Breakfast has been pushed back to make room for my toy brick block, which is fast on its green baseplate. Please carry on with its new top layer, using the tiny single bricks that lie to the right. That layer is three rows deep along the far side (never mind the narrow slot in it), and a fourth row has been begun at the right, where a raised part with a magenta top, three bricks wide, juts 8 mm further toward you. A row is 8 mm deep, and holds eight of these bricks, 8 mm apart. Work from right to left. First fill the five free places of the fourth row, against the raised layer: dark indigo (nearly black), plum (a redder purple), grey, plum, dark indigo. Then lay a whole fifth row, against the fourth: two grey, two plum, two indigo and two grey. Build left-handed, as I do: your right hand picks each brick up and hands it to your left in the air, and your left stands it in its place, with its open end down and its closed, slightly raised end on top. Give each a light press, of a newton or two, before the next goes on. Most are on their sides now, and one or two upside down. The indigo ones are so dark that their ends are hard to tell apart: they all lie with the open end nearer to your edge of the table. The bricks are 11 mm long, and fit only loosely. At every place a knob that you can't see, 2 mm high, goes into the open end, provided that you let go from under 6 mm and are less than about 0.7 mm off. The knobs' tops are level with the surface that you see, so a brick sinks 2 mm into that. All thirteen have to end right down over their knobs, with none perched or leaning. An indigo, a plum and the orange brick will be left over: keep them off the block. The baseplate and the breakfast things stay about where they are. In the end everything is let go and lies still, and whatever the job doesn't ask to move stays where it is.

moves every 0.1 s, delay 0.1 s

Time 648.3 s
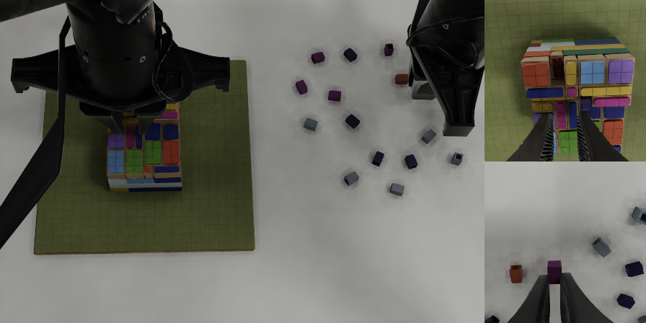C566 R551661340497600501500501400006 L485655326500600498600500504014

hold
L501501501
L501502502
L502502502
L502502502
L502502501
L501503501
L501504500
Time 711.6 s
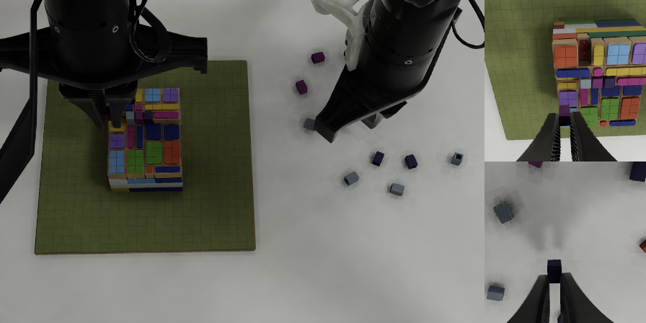C566 R538661333500600499571501571006 L481651325501599486600499504006

L501506501
L501506502
L501505501
L501504501
L501502500
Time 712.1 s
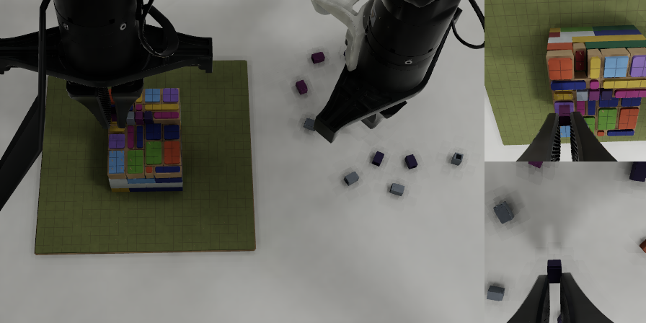C566 R538661333500600499571501571006 L482653326501599484600500504006

L500501500
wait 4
L498498497
L497495496
L496493494
L495490492
L495491493
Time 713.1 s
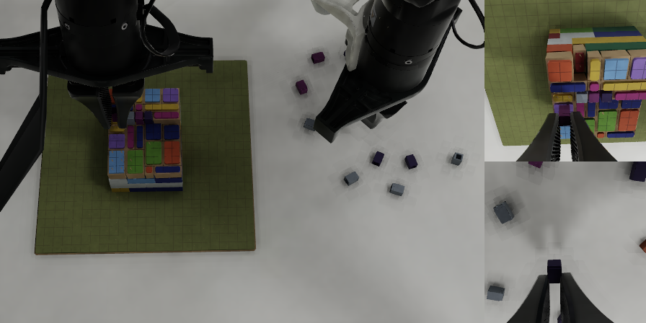C566 R538661333500600499571501571006 L482653326500599483600500504006

L496493494
L498498497
L500502499
L501503500
L501505501
L502505502
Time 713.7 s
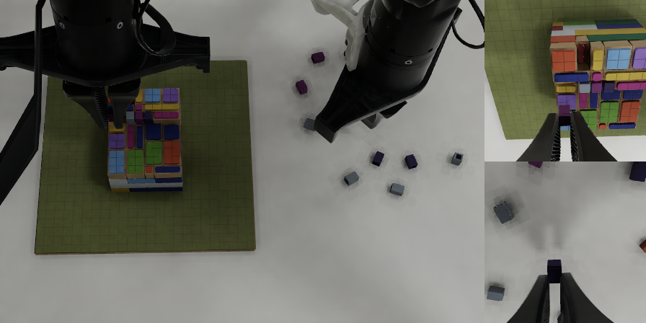C566 R538661333500600499571501571006 L481652325500599483600500504006

L502504503
L502503503
L502502502
L502501502
L502501502
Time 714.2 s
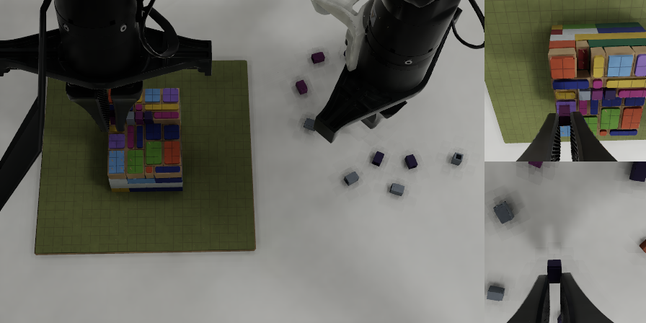C566 R538661333500600499571501571006 L481653325500598482600501504006

L502500502
L502500502
L501500502
L501501502
L501503502
L501504503
L502504503
L502504503
L502503503
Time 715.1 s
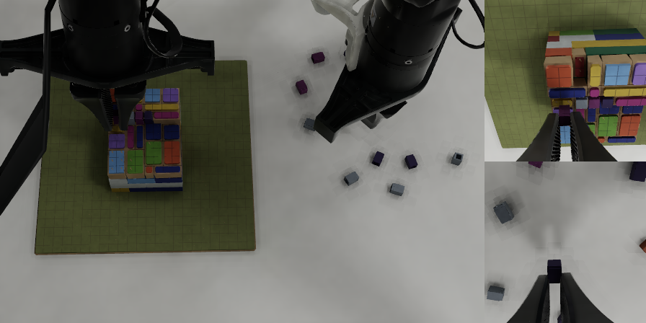C566 R538661333500600499571501571006 L482655326500598482600501504006

L501503503
L501502502
hold
hold
hold
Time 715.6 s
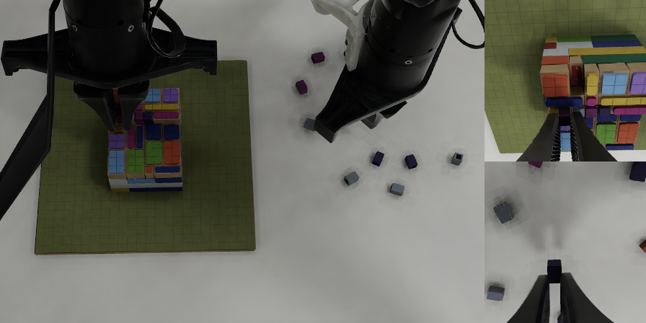C566 R538661333500600499571501571006 L483656327500598482600501504006

hold
hold
hold
L500500500501500500514
L500500500501500500508
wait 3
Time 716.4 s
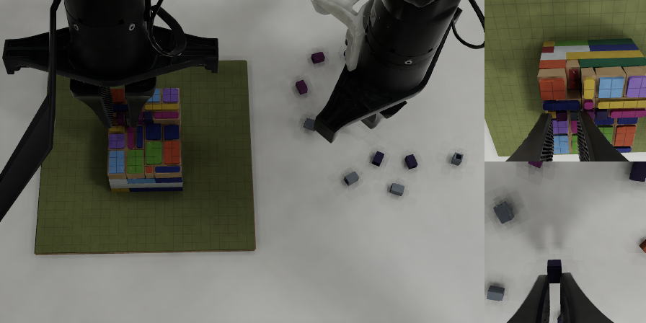C566 R538661333500600499571501571006 L483656328500599483600500504015

hold
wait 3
L499497501
L500494501
L495492498
L490490496
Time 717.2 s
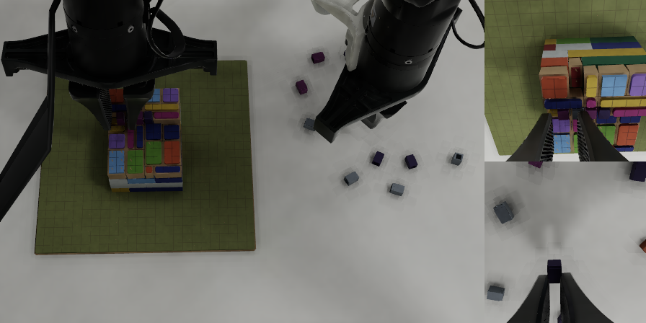C566 R538661333500600499571501571006 L483656327500599483600501504014

L488492495
L487496495
L493500498
L498503501
L501504504
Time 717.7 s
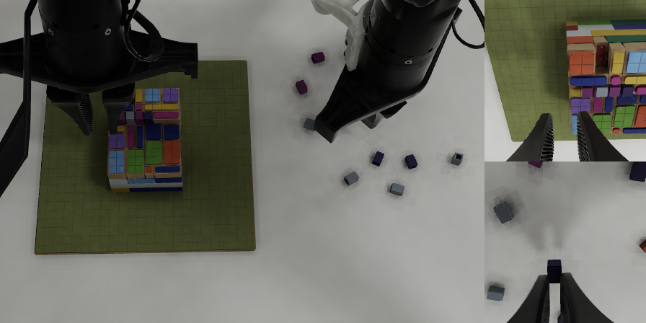C566 R538661333500600499571501571006 L479653325500598483600501505014

L502504504
L501505504
L501505504
L501504504
L501503504
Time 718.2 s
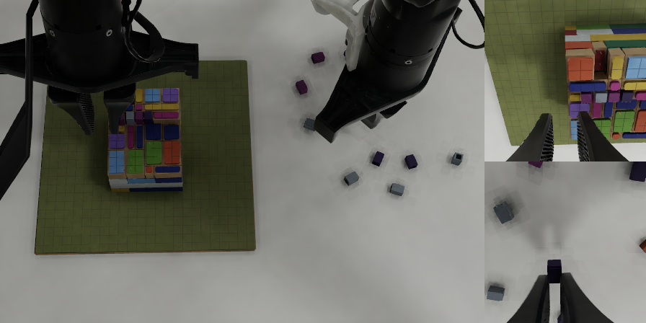C566 R538661333500600499571501571006 L479654325500599483600501505014

L502502504
L502502504
L501501503
hold
hold
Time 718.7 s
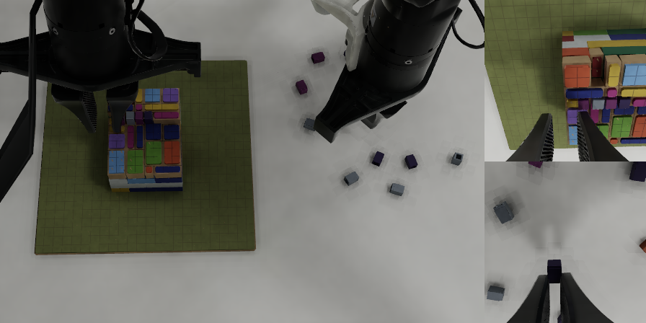C566 R538661333500600499571501571006 L480655326500599483600500505014

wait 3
L500502500
L501503500
L501504500
L501503501
L500503500
L500503500
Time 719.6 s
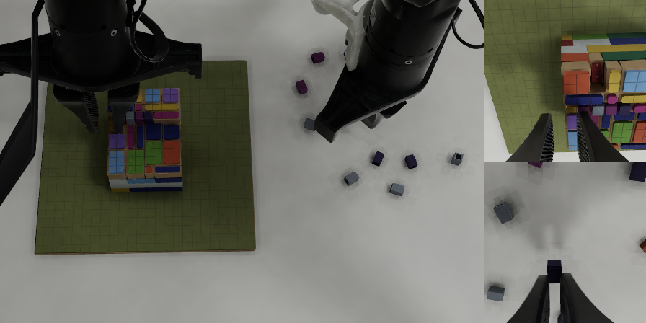C566 R538661333500600499571501571006 L480656326500599483600501505014

L500504500
L500506499
L500506499
L499505499
L499505498
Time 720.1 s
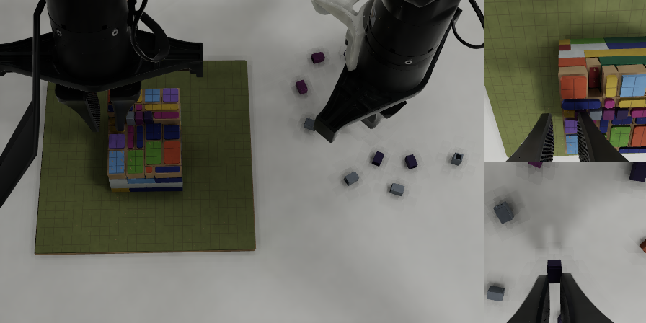C566 R538661333500600499571501571006 L480656327501599484600500505014

L499505498
L499503498
L499501498
L499497498
L499494498
R501496504504500500500 L504483497498504495500
R501490509509499500500 L510472498498507490500
R499489515517498502500 L519466493497513480500
R498490520523496503500 L526463488496517473500
R488491519528493508500 L532466487497520467500
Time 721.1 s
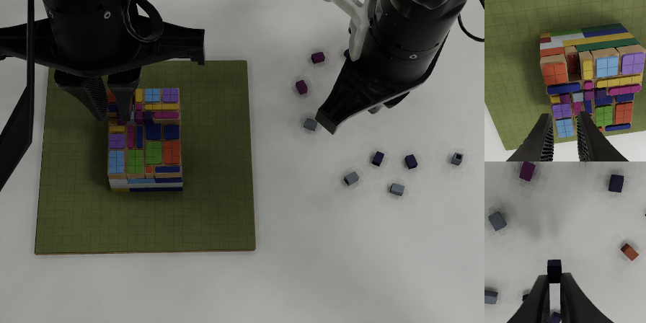C566 R538658336498599510570494571006 L483651327511598482599488495014

R480489517530490512500 L535469485498522464500
R465486505529486519500 L536473487502520464500
R455484495526482523500 L537476490506518464500
R449483480520479526500 L537486493508513470500
R448483469515478527500 L537496495509509475500
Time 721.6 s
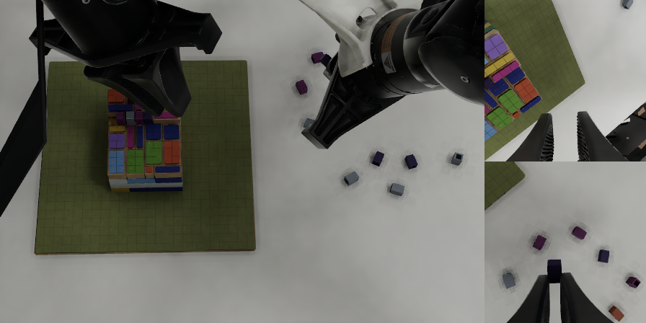C566 R528653339473586543562481576006 L496642323548584475579446470014

R452485462508480525500 L526500497506504484500
R457487460504481522500 L517502496502502492500
R466491467502486517500 L511502494499501497500
R473495475501490513500 L508501493
R483498485501494508500 L507500493
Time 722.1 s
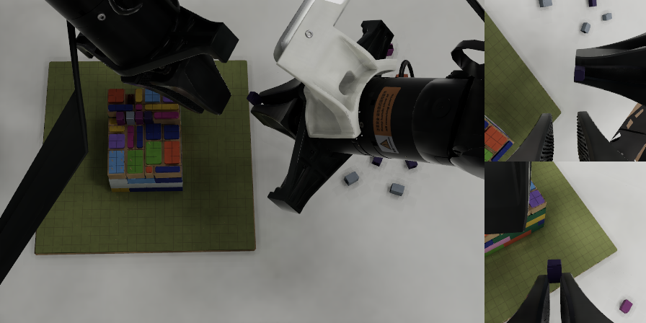C566 R512648326440569540547490588006 L503643325560577479568437462014

R491501492500496504500 L506499494
R497504495 L506498494
R499506495 L505498494
R499505495 L505498494
R499505495 L504498494
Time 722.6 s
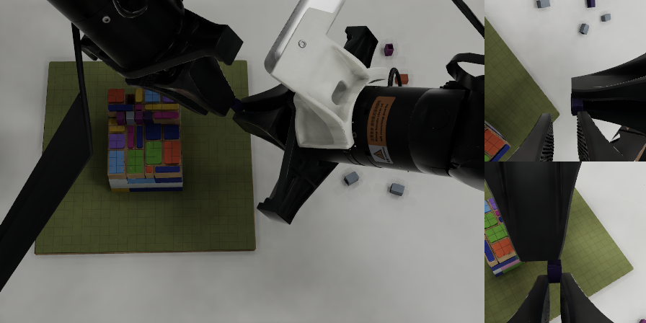C566 R508647324435565539544491589006 L504643324560577479568437462014

R500504496 L502499496
R500503497 L501499498
R500502498
hold
hold
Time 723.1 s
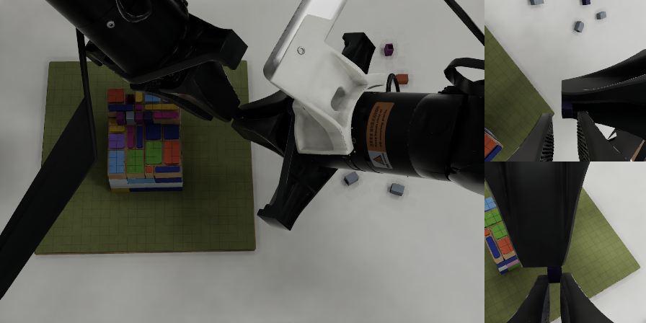C566 R508648323435566538543492590006 L505643323561576478567436463014

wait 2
L501501499
L502502499
L502503498
L503504499
L502505499
L502506500
L502507501
L502507501
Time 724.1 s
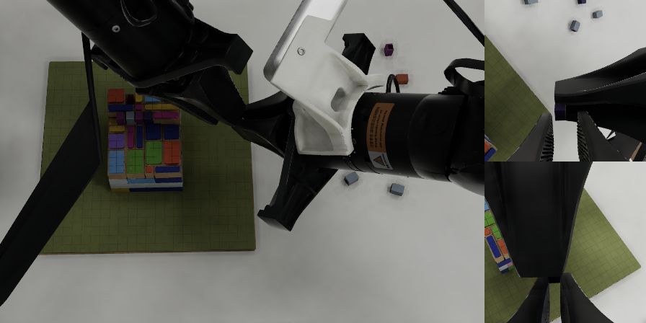C566 R508648323435566538543492590006 L506643322561576477566435462014

L501505501
L500504501
L500504501
L500504501
L500503501
L500502500
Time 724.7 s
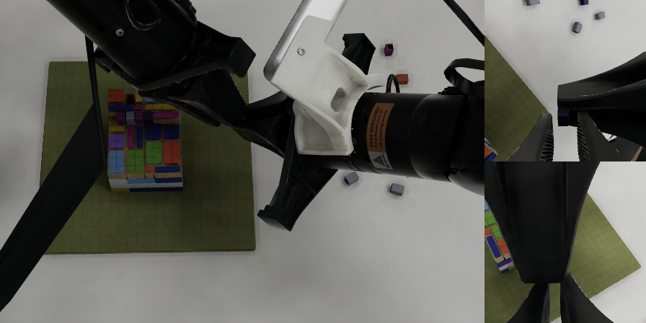C566 R508648323435566538543492590006 L506644322561576478567436462014

hold
hold
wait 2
L500500500500500500492
L500500500500500500492
hold
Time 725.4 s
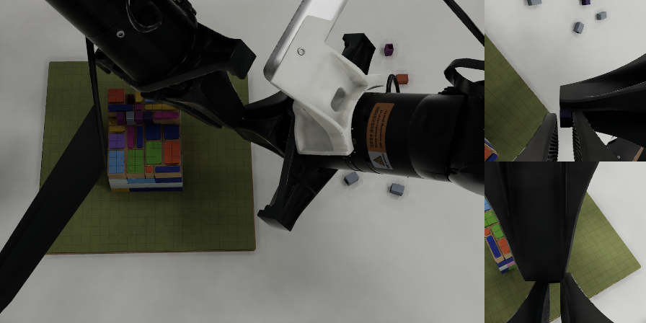C566 R508648323435566538543492590006 L506645322561576478567436463008

hold
hold
hold
L499500500500500500506
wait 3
R500500500501500500514
R500500500501500500510
R500500500500500500505
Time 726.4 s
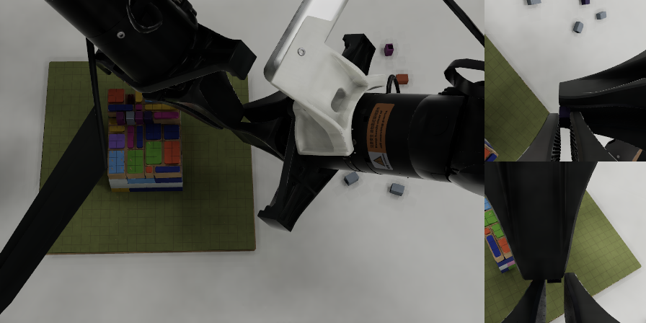C566 R508648323435566538543492590014 L506645322561576478567436463006

hold
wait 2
R507497502496506500500 L488496500499498505500
R515494503493511500500 L477492498497496511500
R521496509488518500500 L464496494495491521500
R525499513486523499500 L457502491494488528500
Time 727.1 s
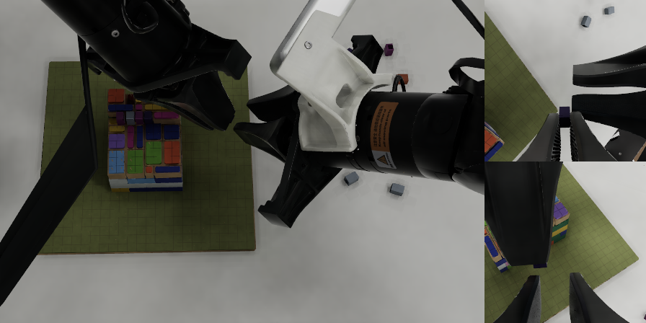C566 R510647324437567539549496587017 L503644322556579478572439465006

R528503518483529499500 L453508493497483533500
R527502522483533500500 L453512495499480536500
R527502523482536502500 L457511501504478534500
R528503522481539503500 L461510508509477532500
R528505518480541503500 L470511515511480526500
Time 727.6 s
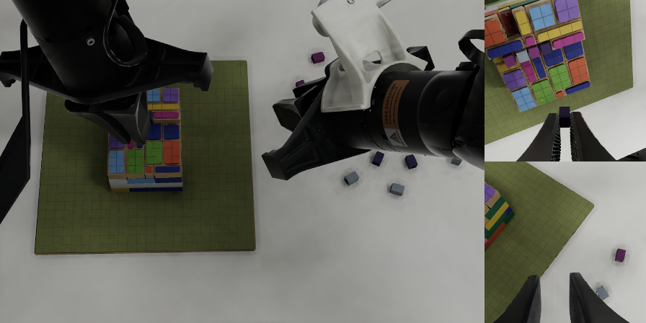C566 R519649329454577543579513560017 L485648320521596484597477488006

R528507514479542503500 L480513520512483520500
R527510507478543503500 L491510518510489512500
R525512503478544503500 L498509513506495506500
R522512498478544503500 L502506509503498502500
R519511494478543502500 L503504507
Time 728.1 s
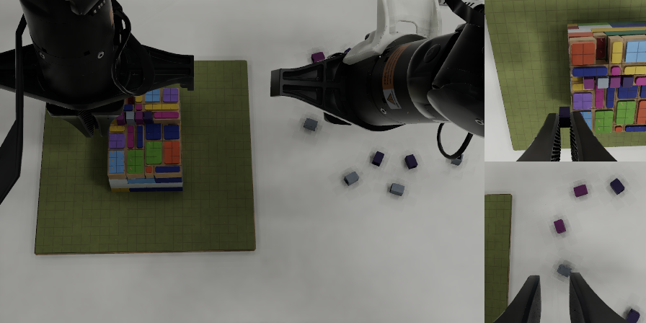C566 R528653334475588540597526502017 L478653324501600495600500504006

R515511488478542502500 L504502507
R512511484478541502500 L504500507
R508510481479538501500 L503499507
R504509478479536501500 L503499506
R500508477480533500500 L503499505
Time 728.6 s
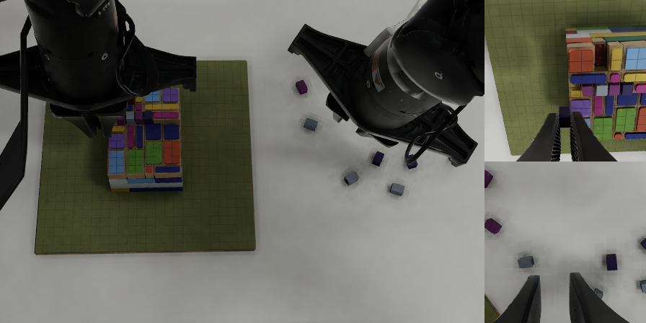C566 R534657330491597523580521444017 L479654324501600495600500504006

R498509476481531500500 L503499505
R496512476483526499500 L502499505
R495514477485522499500 L501499503
R496511484490514499500
R498508490494508499500
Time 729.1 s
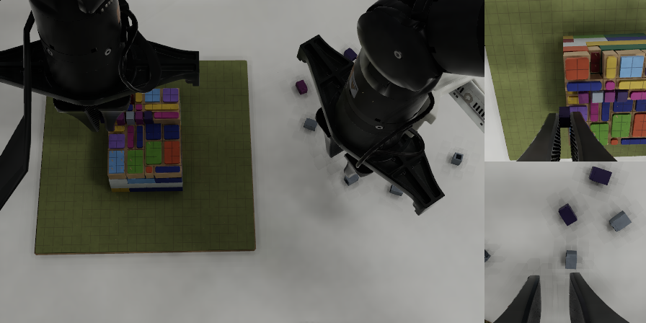C566 R533662322496600504553505416017 L479653326501600497600500505006

R499504495497503499500
R500503497
R499502498
R499502498
hold
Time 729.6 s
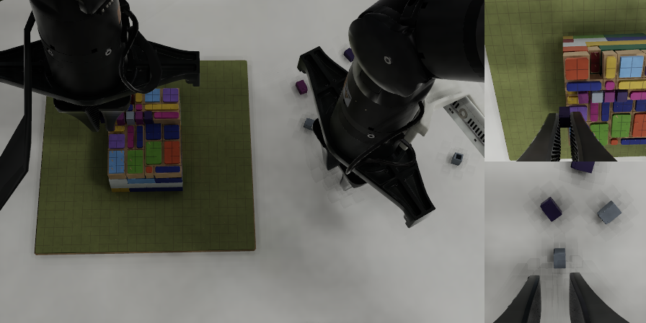C566 R532664320497600501550502413017 L479653326500600497600500504006

hold
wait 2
R499501499 L501502501
R499503499 L502504502
R499506499 L503505503
R499508500 L503505503
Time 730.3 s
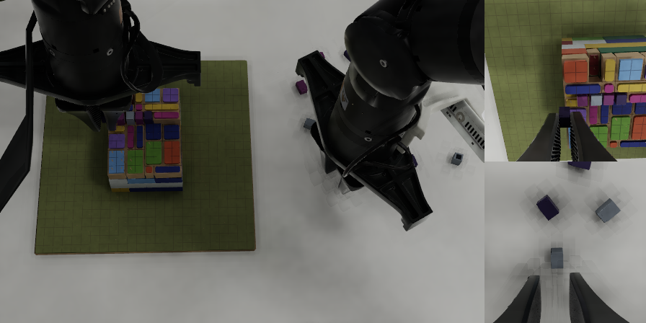C566 R532665319498600500550501413017 L480654326500600497600500504006

R499509500 L502504503
R500509500 L501504503
R500507499 L500503502
R501506499 L500503502
R502505498 L500502502
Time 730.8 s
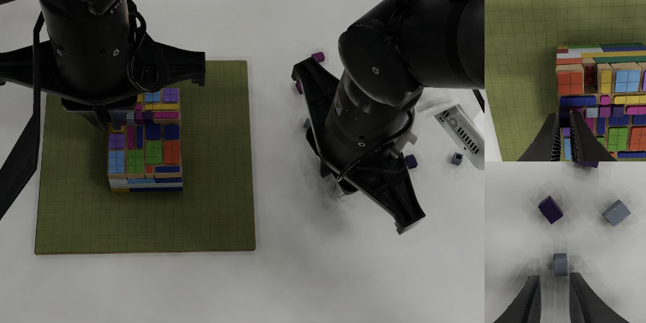C566 R531668320497600500550502413017 L480656327500600497600500504006

R502504497
R502503497
R503503497
R503503497
R503503497
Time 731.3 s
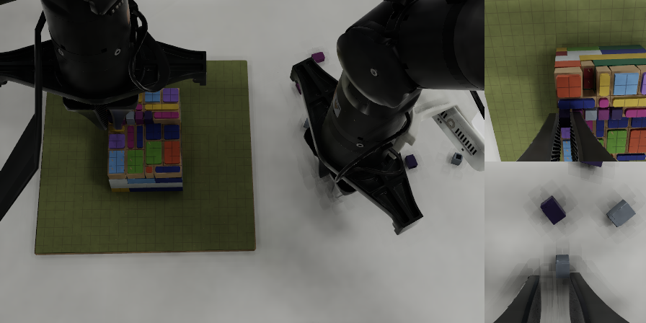C566 R531668320497600500549502413017 L481656327500600497600500504006

R503502497
R502501498
hold
hold
hold
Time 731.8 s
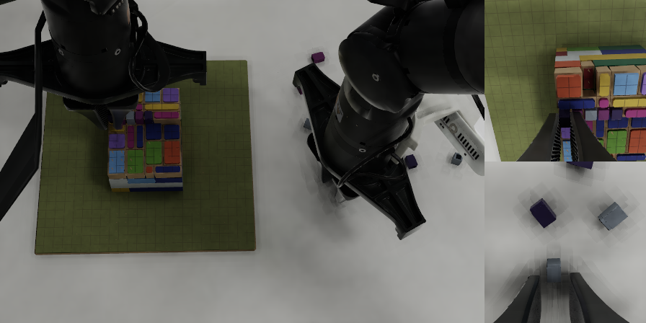C566 R532669319498600500550501413017 L481656327500600497600500504006

hold
R500500501500500500489 L498498498
R500500501500500500489 L497495496
L495490493
L492484489
R500498501 L491483489
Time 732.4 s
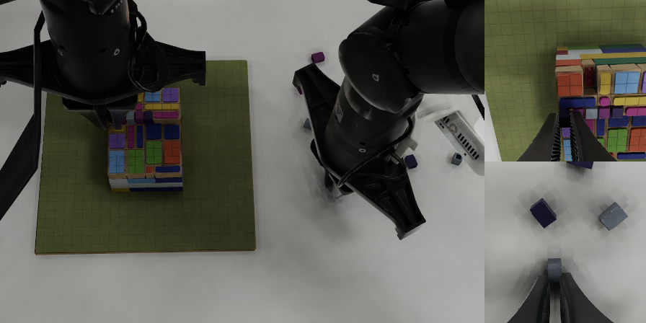C566 R532669319498600500550501413006 L480655327501600497600499504006

R500496500 L492484489
R500490501500500500506 L494492493
R499484501 L496499495
R499479501 L498502498
R499477502 L499504499
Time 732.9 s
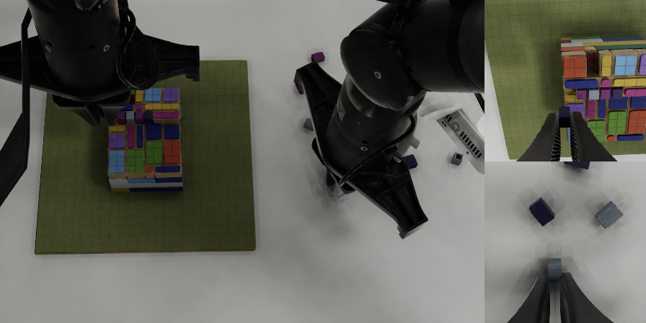C566 R532667319498600500549501413006 L480652326502600499600498504006

R498480502 L499504499
R498483501 L500503499
R498488501 L500501500
R498491501
R498493501
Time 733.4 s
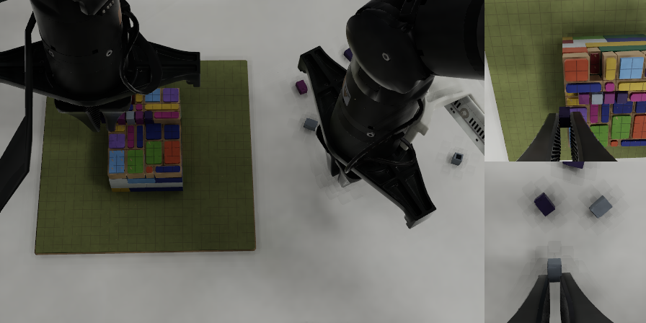C566 R532663319498600500549501413006 L479654326500600497600500504006

R498494501
R497494501
R498495501
R498497500
R499498500
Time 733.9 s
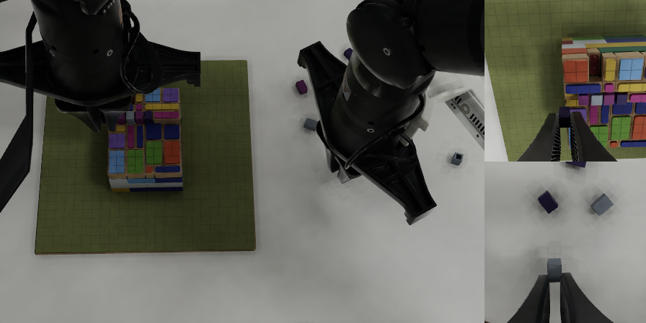C566 R532661319498600500549501413006 L480654326500600497600500504006

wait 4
L500499500
L499499499
hold
hold
L499500499
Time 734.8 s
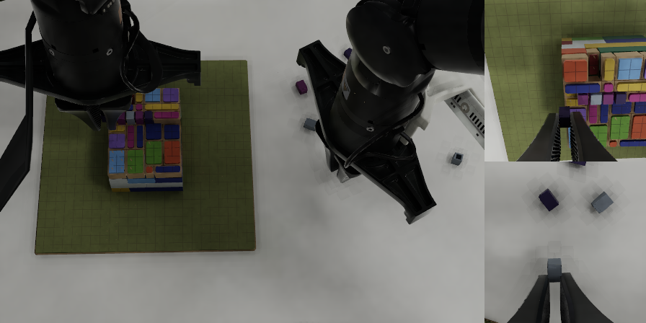C566 R532661319498600500549501413006 L480654326501600497600499504006

L498501498
L498501498
L499501499
L499501498
L499501499
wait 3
L501502501
L502504502
L503505503
L503506503
L504507504
L505506505
L505505505
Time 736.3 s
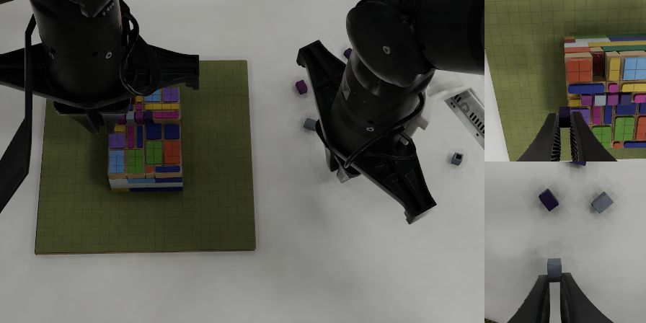C566 R532661319498600500549501413006 L479655326500600496600500504006

L505504505
L505503505
L505502505
L504502505
L504502505
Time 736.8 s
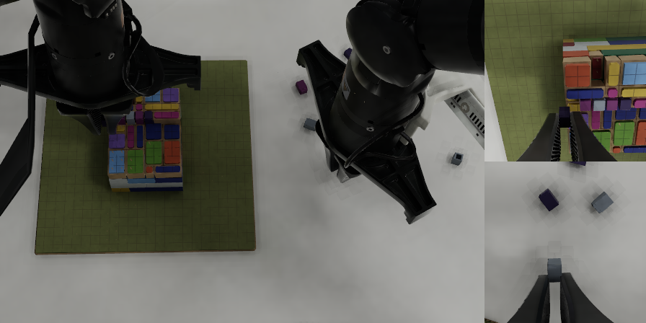C566 R532661319498600500549501413006 L480655326500600496600500504006

L503502503
L502501502
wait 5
L500500501
hold
hold
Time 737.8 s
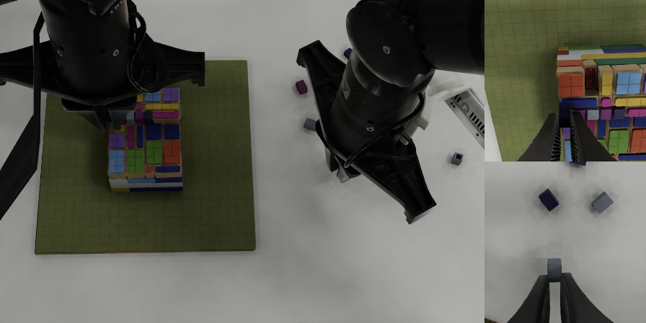C566 R532661319498600500549501413006 L480656327500600497600500504006

hold
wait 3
L500500500500500500514
L500500500500500500508
hold
hold
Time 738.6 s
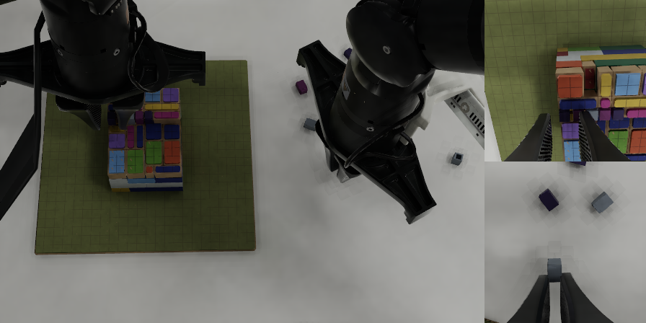C566 R532661319498600500549501413006 L480656327500600497600500504015

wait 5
L500498500
L500495500
L495493497
L489491494
L487492492
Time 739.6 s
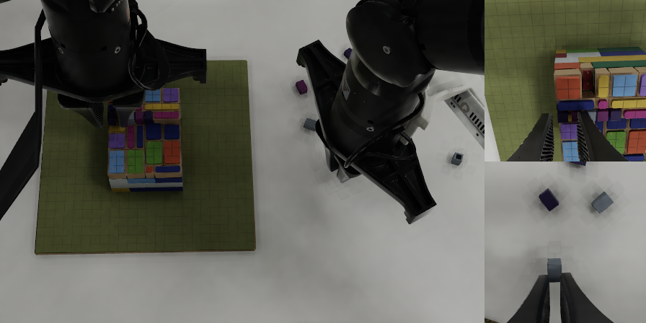C566 R532661319498600500549501413006 L480655328501600498600499504014

L486494491
L491499494
L496502497
L499503499
L500503500
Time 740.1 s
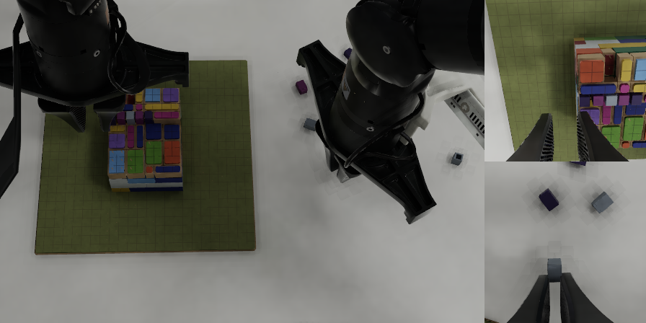C566 R532661319498600500549501413006 L477654326501600497600500505014

L500504500
L500504500
L500503500
L499502500
hold
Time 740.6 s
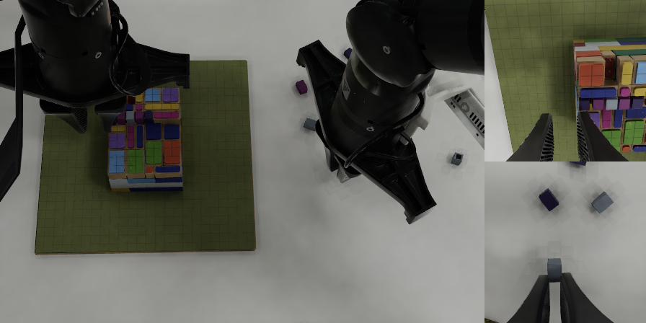C566 R532661319498600500549501413006 L477655326500600497600500505014

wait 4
L500503499
L500504499
L501504498
L500504498
L500505498
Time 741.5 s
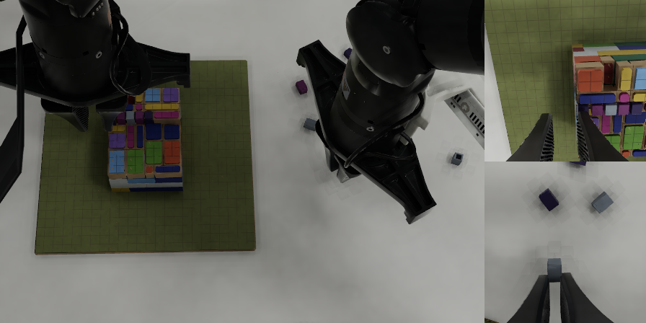C566 R532661319498600500549501413006 L478656327501600498600499504014

L500505498
L499506498
L499507498
L499506498
L500506498
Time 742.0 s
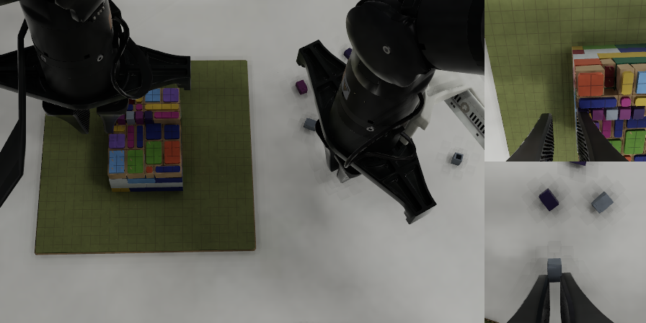C566 R532661319498600500549501413006 L478657327501600498600499504014

L499506497
L499506497
L499504498
L499502497
L500498498
L499495498
R500497503502496500500 L503483495496504497500
R501493506504493500500 L507472492493507493500
R501492511508486501500 L518466488490514484500
R501492515511481501500 L526464486489518476500
R501495518514475500500 L535466488492522469500
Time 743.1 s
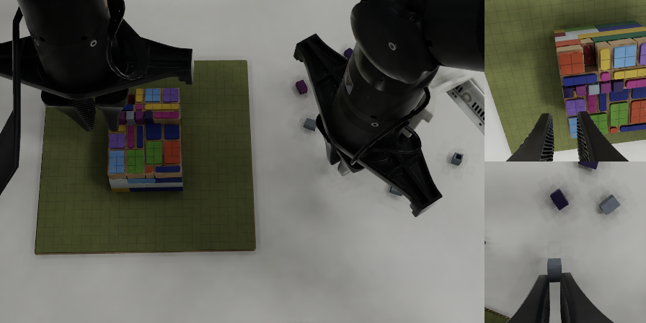C566 R532659321496600504556505417006 L480652325510599490599490495014

R502497519516472500500 L540467490494524465500
R500498519518468499500 L543468495499523464500
R498497519519465499500 L544469499503520463500
R495496519520462498500 L542482500505515469500
R493495518521460498500 L540494499505511474500
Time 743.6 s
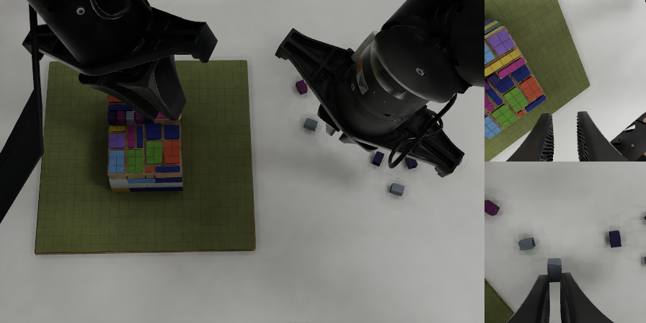C566 R531657328490597522583521449006 L495642323548585478580447470014

R489493514522458497500 L528501499504506484500
R487492512522458497500 L518503498502503492500
R485492508523458497500 L511500497501502497500
R482491504523457497500 L508498495
R480491499523458497500 L507497495
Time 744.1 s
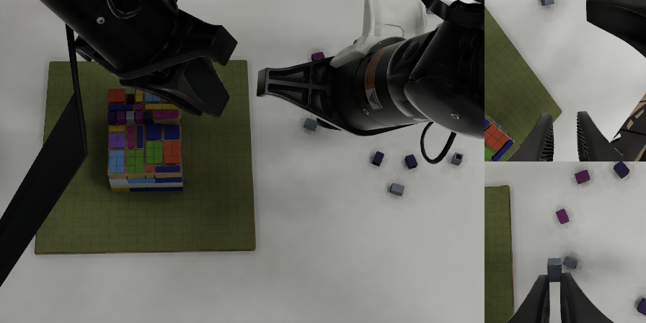C566 R525654332474588539596525509006 L502643324560577479568437463014

R479490496523458497500 L506497496
R478490492522460498500 L506497496
R478491488522462498500 L506497496
R479492485520465499500 L506496496
R479492484520467500500 L504497496
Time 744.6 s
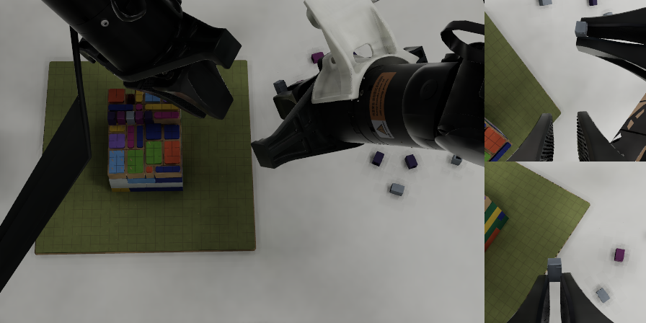C566 R517650329453577542576511564006 L503644324560577479568437462014

R480492484517472501500 L503497497
R482493485516474501500 L501498498
R484496488514480501500 L500498499
R486499491512484502500
R491501494507490501500
